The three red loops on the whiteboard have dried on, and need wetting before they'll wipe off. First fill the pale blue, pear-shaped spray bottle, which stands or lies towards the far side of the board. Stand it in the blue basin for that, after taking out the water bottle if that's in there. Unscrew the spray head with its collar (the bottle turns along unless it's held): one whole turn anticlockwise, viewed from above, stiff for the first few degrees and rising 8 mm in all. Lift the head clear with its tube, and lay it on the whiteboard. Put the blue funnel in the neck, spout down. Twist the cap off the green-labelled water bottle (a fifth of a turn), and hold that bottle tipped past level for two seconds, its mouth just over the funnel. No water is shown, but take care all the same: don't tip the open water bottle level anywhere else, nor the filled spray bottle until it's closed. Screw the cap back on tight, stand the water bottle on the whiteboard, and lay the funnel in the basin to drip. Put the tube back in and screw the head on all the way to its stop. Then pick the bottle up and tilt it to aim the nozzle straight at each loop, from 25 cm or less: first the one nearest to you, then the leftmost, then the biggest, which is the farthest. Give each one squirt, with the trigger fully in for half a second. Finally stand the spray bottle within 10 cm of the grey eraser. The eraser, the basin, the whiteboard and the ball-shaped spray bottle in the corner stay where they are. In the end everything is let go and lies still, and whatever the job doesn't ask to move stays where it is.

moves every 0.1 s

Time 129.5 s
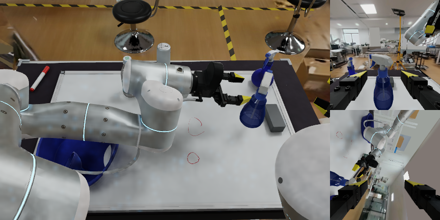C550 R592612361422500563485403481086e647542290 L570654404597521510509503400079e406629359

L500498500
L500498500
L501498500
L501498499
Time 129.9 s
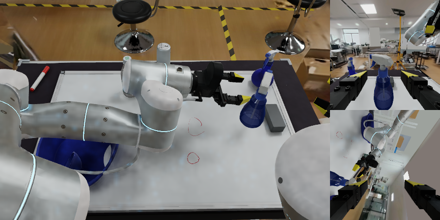C550 R592612361422500563485403481086e647542290 L569654404597521510509503400079e406629359

L501498499
L501498499
L501498499
L501498499
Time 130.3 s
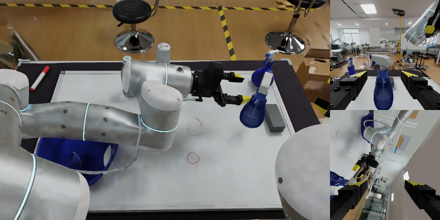C550 R592612361422500563485403481086e647542290 L570654404597521510509503400079e406629359

hold
hold
hold
hold
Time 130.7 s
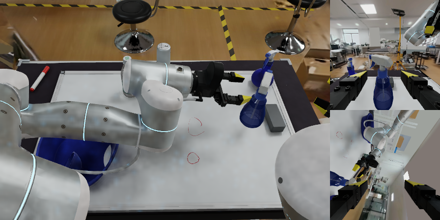C550 R592612361422500563485403481086e647542290 L570654404597521510509503400079e406629359

done
